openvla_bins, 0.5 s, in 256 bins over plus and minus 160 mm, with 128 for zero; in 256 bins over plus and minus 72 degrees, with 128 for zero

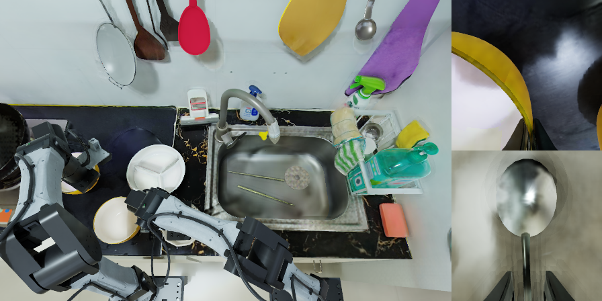R -108 222 751, 21 38 90, -2 -92 39, 23. L -418 96 757, -11 40 91, 85 51 -12, 6. Camera 1003, 1 -43 -90

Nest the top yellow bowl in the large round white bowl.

128 128 128 128 128 128 62 128 128 128 128 128 128 0
